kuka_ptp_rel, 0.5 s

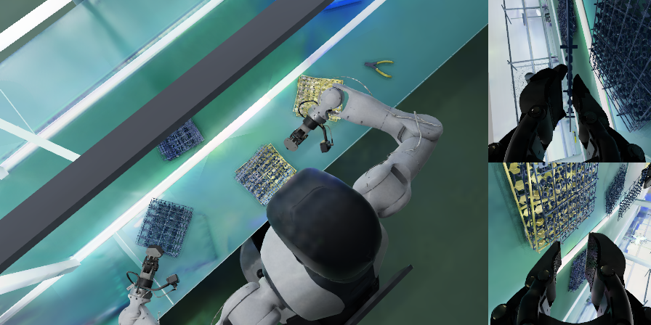R joints -78 -19 65 -100 -148 5 -71, 289 -221 133, -9 83 -54, -6 54 84, 26. L joints 98 -20 -70 -68 112 38 65, 329 418 116, 55 -80 -24, -14 20 -97, 4. Camera 194 101 1394, 13 -11 -99, -66 -75 0

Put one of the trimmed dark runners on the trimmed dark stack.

R: GRIP(26.2)
L: PTP_REL {A1 -10.04, A2 -10.18, A3 1.67, A4 14.64, A5 4.67, A6 0.20, A7 8.28}
L: GRIP(26.2)
